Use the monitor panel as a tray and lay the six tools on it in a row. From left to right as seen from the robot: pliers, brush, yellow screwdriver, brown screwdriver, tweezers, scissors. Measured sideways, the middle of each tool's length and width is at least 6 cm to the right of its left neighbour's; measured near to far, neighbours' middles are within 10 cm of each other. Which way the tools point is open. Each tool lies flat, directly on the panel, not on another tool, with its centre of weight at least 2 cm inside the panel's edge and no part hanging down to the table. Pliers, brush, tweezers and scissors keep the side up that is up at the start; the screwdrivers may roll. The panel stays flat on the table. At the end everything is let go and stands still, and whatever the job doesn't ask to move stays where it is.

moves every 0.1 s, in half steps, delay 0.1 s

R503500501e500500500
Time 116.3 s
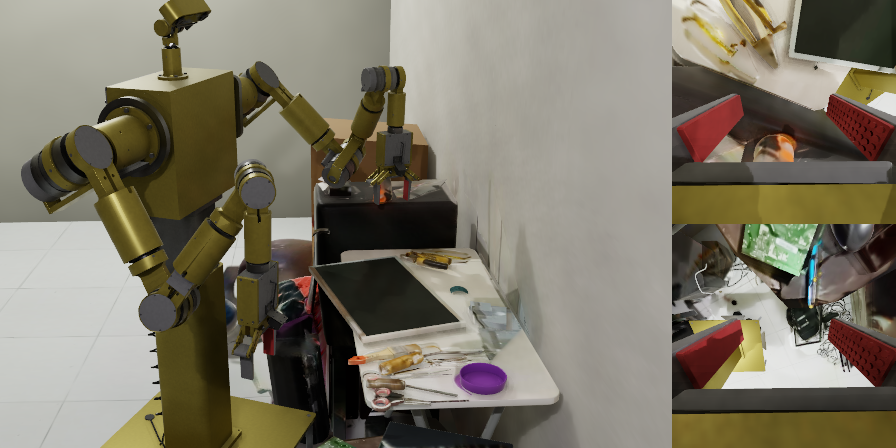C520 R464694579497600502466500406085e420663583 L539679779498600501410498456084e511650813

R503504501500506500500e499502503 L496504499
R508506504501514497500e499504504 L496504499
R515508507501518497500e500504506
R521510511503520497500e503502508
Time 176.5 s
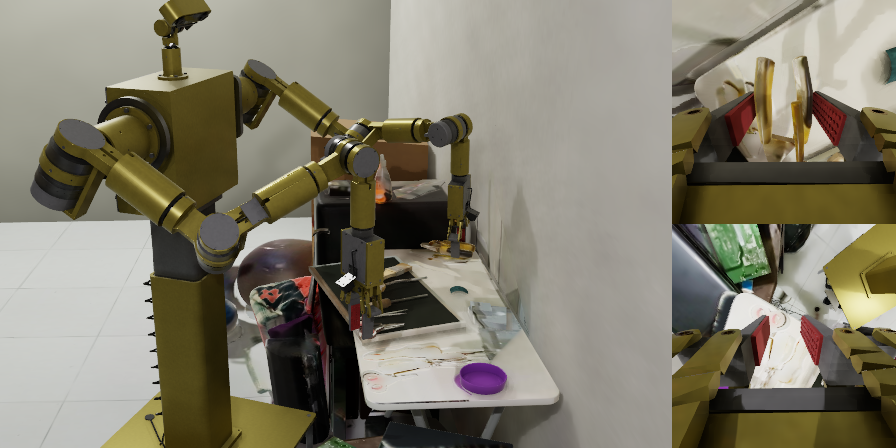C520 R513690611500600500444500583035e447628587 L580703751504599510466510406058e517633786

L437498472501474497490e468554477
L430496477501466496490e461562476
L422494486499460496490e454564474
L416492497497454497490e448566474
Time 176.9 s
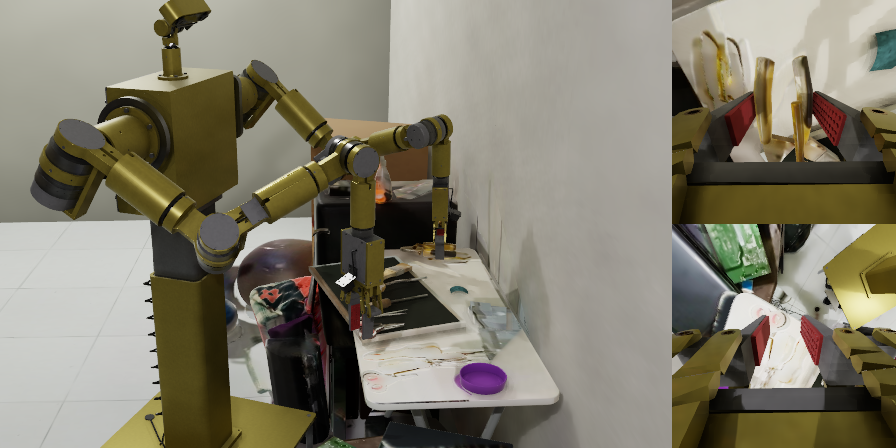C520 R513690611500600500444500583035e447628587 L565701747504599511493512401058e509645781

L412492509496448499490e444562476
L409494518496446501490e443558478
L413496525496446501490e444552480
L419498529494448502490e445546484
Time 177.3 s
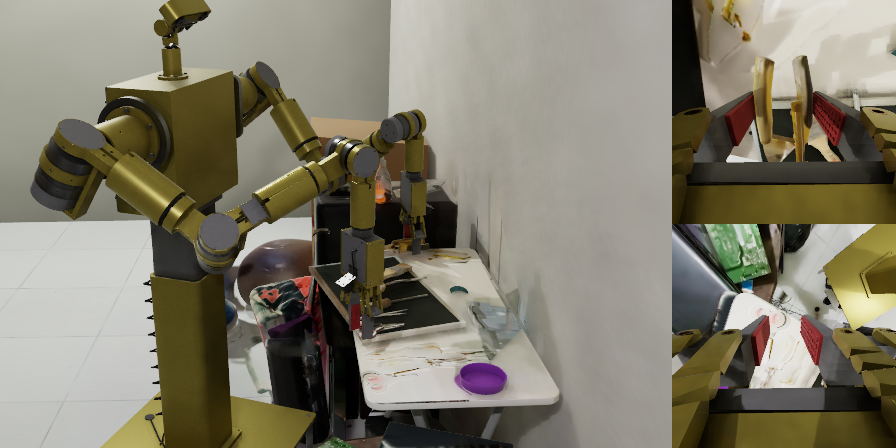C520 R513690611500600500444500583035e447628587 L546699751500600510535509407058e498657777

L428502530497454503490e454536489
L444502522498466505490e465524491
L466502512497482503490e479514495
L487502505500494500490e491506499
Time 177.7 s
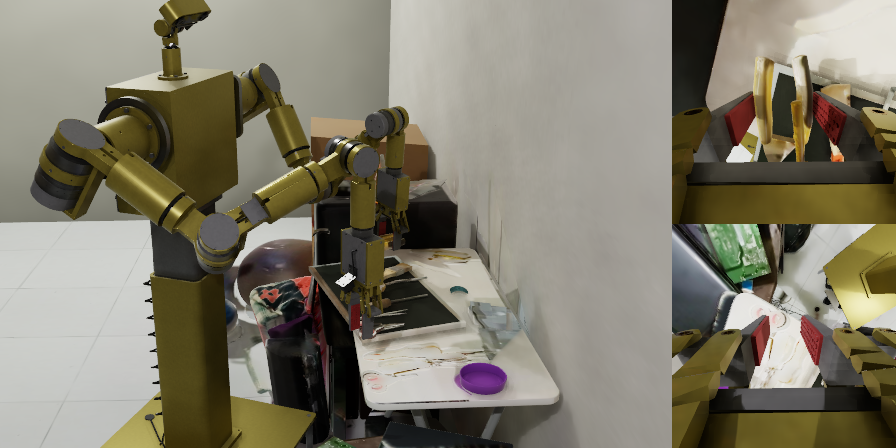C520 R513690611500600500444500583035e447628587 L535699756495600507558508419058e491663774

hold
hold
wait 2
L502512499
L502524499
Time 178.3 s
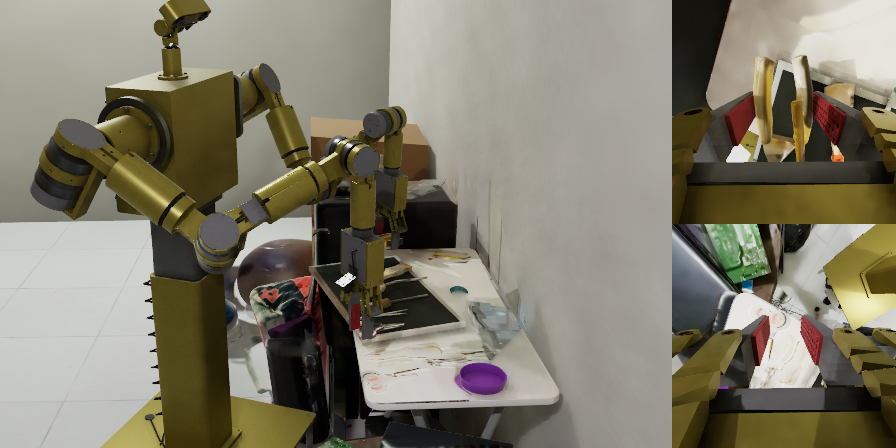C520 R513690611500600500444500583035e447628587 L534700756495600507558508419058e490664775

L500528500
L500528500e508512533
L500518500e514508538
L502516506
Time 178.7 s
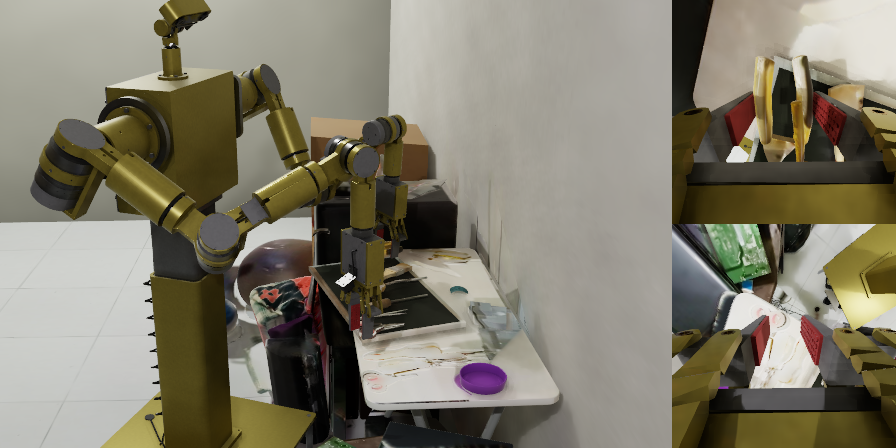C520 R513690611500600500444500583035e447628587 L534706756495600507559509420058e489667779

L501518502
L500514500
L500510500e511502526
L500504500500502500517e513500525
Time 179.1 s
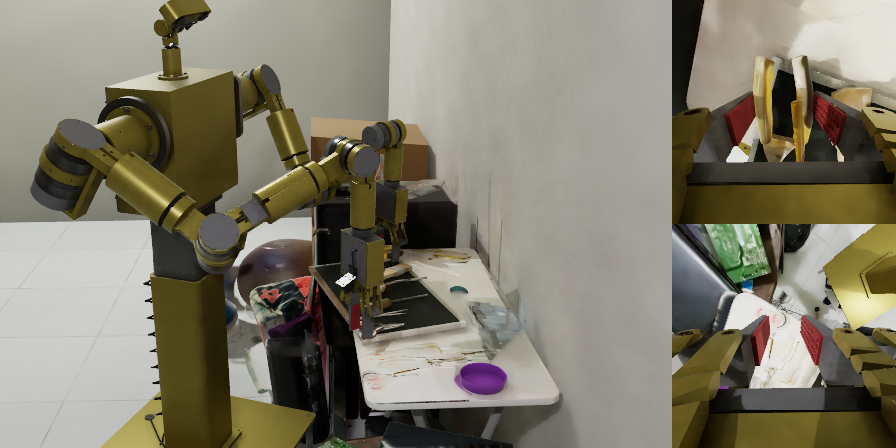C520 R513690611500600500444500583035e447628587 L535709755495600507559508420058e490668782

L501500504500502500517
L500500500500500500516
L500500500500500500507
hold
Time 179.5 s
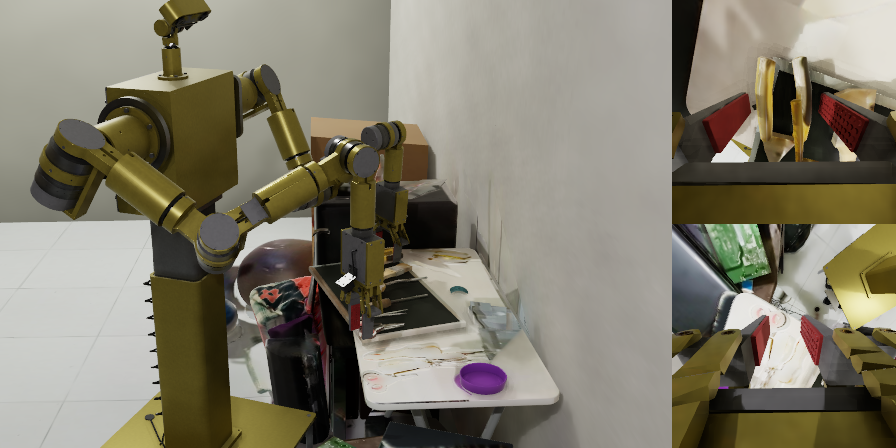C520 R513690611500600500444500583035e447628587 L535709756495600507558509419074e491668784

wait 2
L500488500
L500476500
L501472497
L499472498e522486509
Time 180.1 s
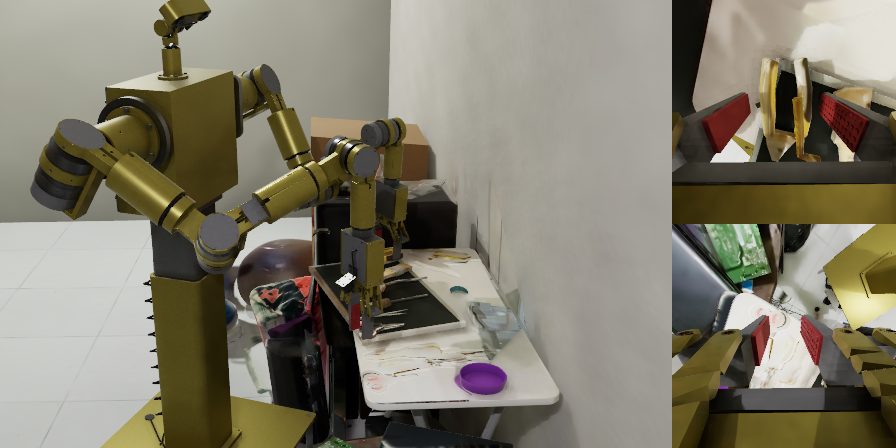C520 R513690611500600500444500583035e447628587 L534705756495600507558509419074e493666784

L500478500e523486517
L503478503
L503474501
L502472499
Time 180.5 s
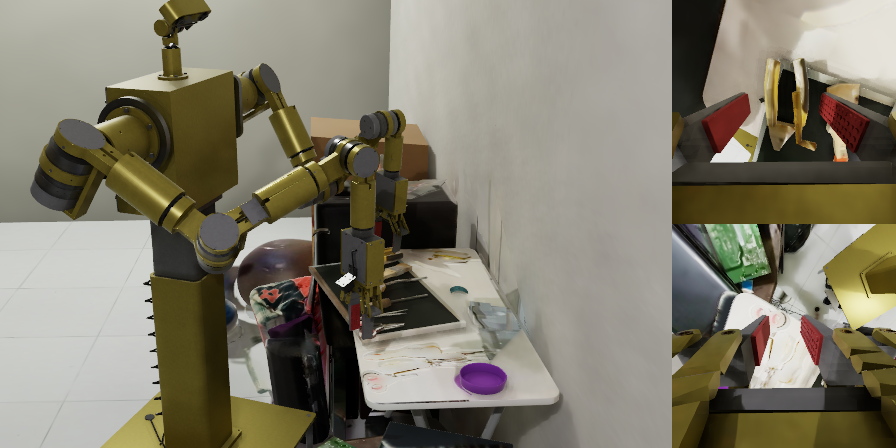C520 R513690611500600500444500583035e447628587 L534700756495600507558509419074e496664784

L501472497
L501476497e522484513
L500488500e519490518
L502498506
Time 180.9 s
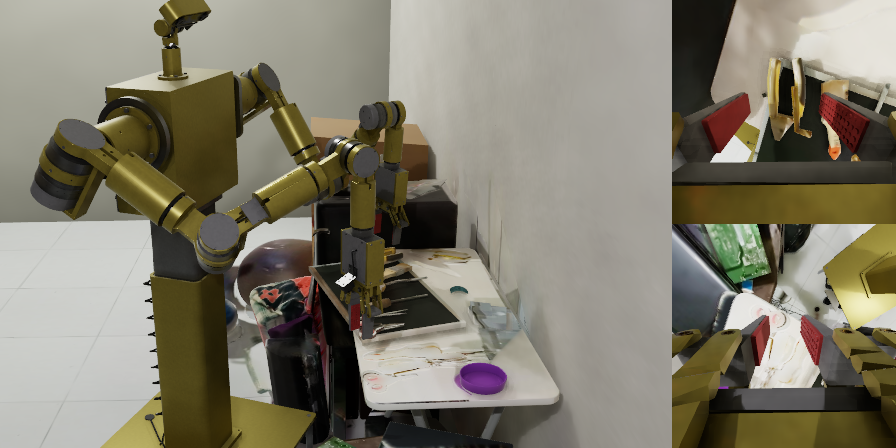C520 R513690611500600500444500583035e447628587 L534696756495600507558509419074e499661784

L500500500
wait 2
L519494493501500497500e507490495
L560476478502500489500e524466485
L603452467504500477500e539442473
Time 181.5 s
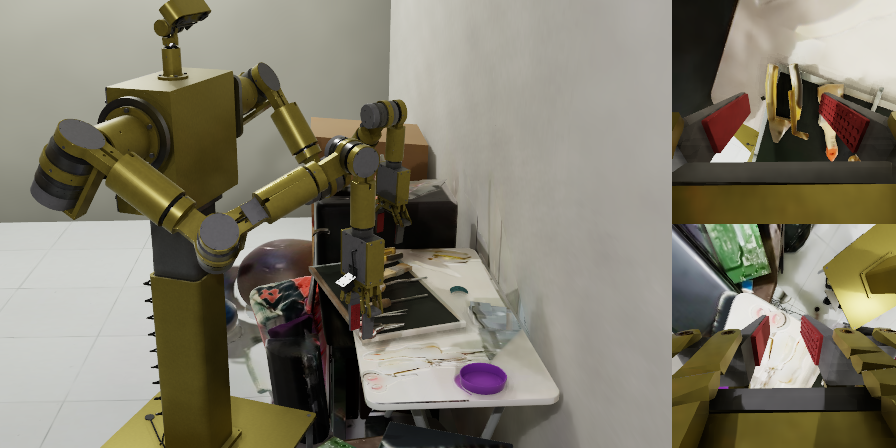C520 R513690611500600500444500583035e447628587 L540693754498600508559507419074e502657783

L621436465505502473500e542430468
L613432472506502475500e536430470
L573450484505500483500e525450480
L528480494502500495500e510480492
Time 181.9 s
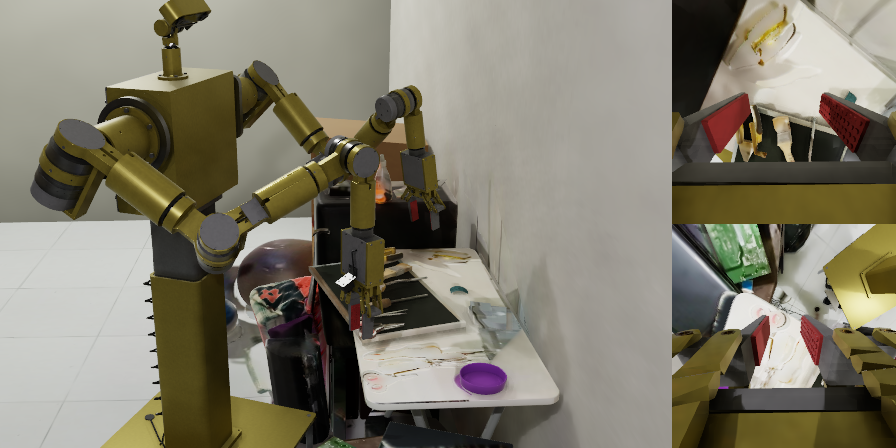C520 R513690611500600500444500583035e447628587 L563681748516598511558499419074e508646779

L504496499
hold
hold
hold
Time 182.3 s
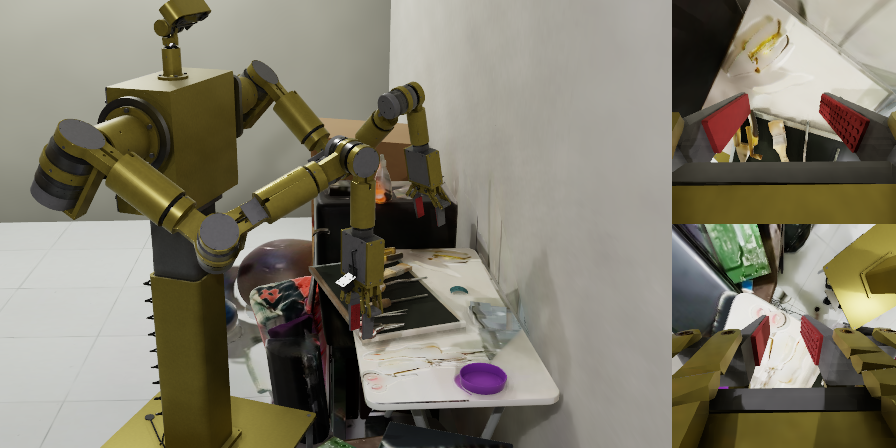C520 R513690611500600500444500583035e447628587 L563680747516598512558500419074e509644778

hold
hold
hold
hold
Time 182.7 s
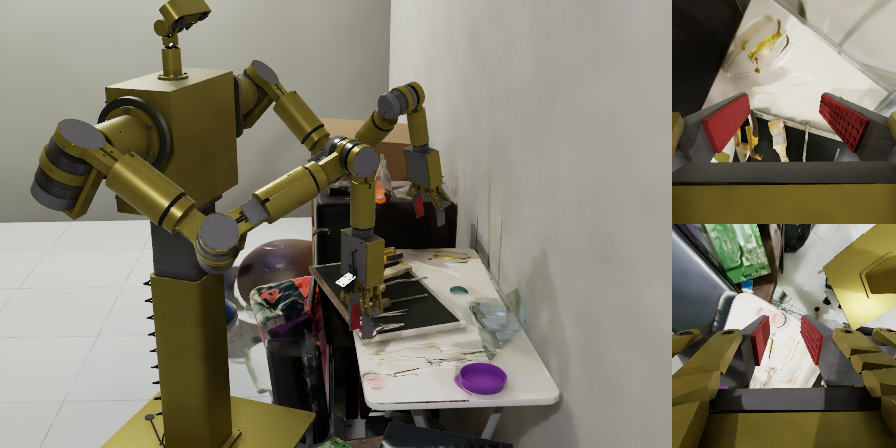C520 R513690611500600500444500583035e447628587 L563680747516598512558500419074e509644778

hold
hold
hold
hold
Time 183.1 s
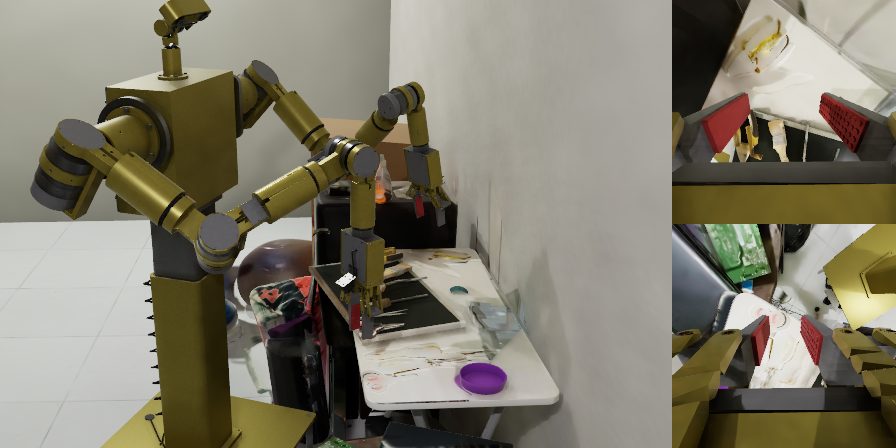C520 R513690611500600500444500583035e447628587 L563680747516598512558500419074e509644778

hold
hold
hold
hold
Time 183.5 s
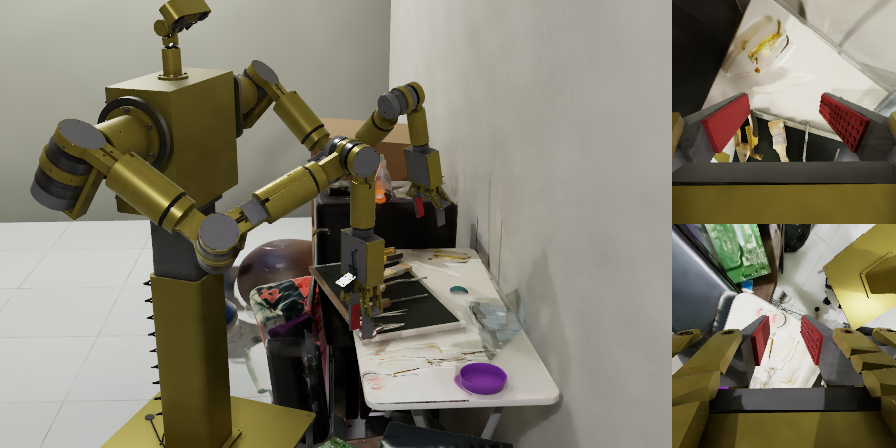C520 R513690611500600500444500583035e447628587 L563680747516598512558500419074e509644778

done
